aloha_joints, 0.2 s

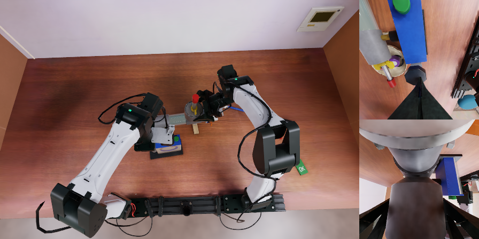R joints 10 112 86 -58 -50 97, 356 -50 144, -8 76 -64, -99 -11 -1, 74. L joints -27 88 76 -80 0 63, 228 133 167, -2 2 -100, -100 0 2, 0. Camera 37 15 903, 35 0 -94, -4 -100 -1
[-0.479, 1.540, 1.328, -1.392, -0.003, 1.102, 0.00, 0.182, 1.961, 1.506, -1.010, -0.867, 1.694, 0.81]

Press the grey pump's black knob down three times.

[-0.479, 1.544, 1.443, -1.460, -0.004, 1.102, 0.00, 0.186, 2.003, 1.487, -1.007, -0.796, 1.702, 0.70]
